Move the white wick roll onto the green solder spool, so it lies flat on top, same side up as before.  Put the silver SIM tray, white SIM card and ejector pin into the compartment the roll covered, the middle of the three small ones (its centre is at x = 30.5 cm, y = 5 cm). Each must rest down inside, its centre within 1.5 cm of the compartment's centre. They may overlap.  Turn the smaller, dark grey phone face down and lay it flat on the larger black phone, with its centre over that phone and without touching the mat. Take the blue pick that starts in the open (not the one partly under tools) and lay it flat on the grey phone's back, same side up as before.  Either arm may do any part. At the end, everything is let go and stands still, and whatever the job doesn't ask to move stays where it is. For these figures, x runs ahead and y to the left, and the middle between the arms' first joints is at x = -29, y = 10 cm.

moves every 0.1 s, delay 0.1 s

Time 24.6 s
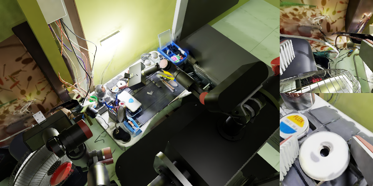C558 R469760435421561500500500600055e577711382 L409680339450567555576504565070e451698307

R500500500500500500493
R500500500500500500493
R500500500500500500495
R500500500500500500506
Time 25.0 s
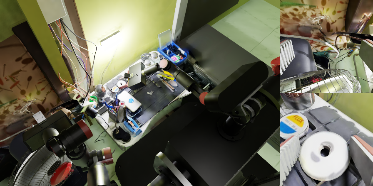C558 R469760435421561500500500600053e577711382 L409680339450567555576504565070e451698307

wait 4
R500498500
R500495500
R496489498
R493483495499501501500
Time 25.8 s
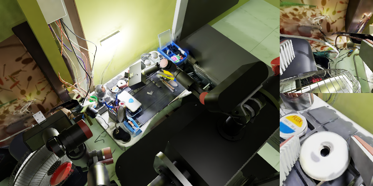C558 R470759435421562501501500600053e576710382 L409680339450567555576504565070e451698307

R484476490498502502500
R475471486498503502500
R466471480499503502500
R459473475499503502500
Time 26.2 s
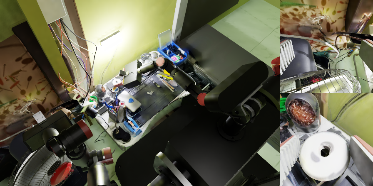C558 R462749431420560502505502600053e572707380 L409680339450567555576504565070e451698307

R457480472
R458486473
R463495474
R466501474
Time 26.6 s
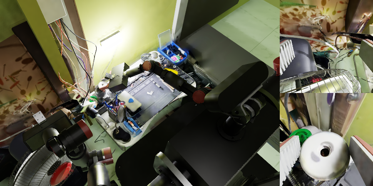C558 R444742419419559504507503600053e565699379 L409680339450567555576504565070e451698307

R475506479
R482509483
R489512488
R494513492
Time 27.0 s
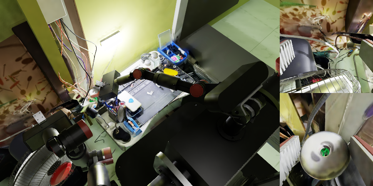C558 R434745410419559503506503600053e561692383 L409680339450567555576504565070e451698307

R496512495
R497509496
R499507496
R499504499
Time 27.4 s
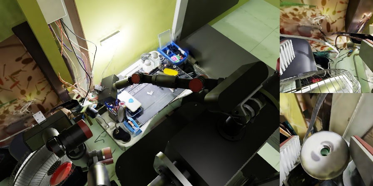C558 R433750407419559503506503600053e560689387 L409680339450567555576504565070e451698307

hold
hold
hold
hold
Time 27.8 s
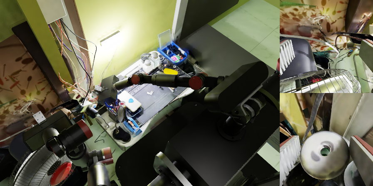C558 R432751407419559503506503600053e560688389 L409680339450567555576504565070e451698307

R500499499500500500514
R500499500500500500506
R501497502
R501495502
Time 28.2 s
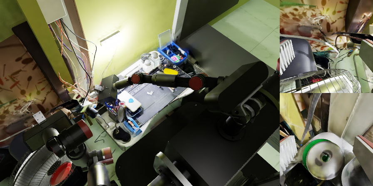C558 R432750408419559504506502600060e560689388 L409680339450567555576504565070e451698307

R504490505
R507485508
R515482516
R523482521
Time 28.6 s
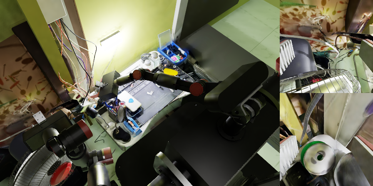C558 R435745412419559504506503600058e562693382 L409680339450567555576504565070e451698307

R534488522
R543492524
R549497521499501496500
R553504515499500492500
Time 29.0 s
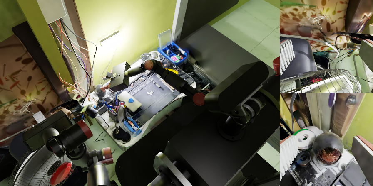C558 R450739421420559503506503600058e566701376 L409680339450567555576504565070e451698307

R555507510500500485500e512514503
R556508507500501479500e507508510
R557509504499501474500
R558509503499502471500
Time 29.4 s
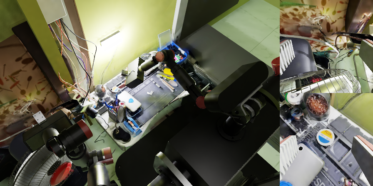C558 R475743425438578503508503600058e570705376 L409680339450567555576504565070e451698307

R555508500497507471500
R554508498496512471500
R548508497496514474500
R542509493495516478500
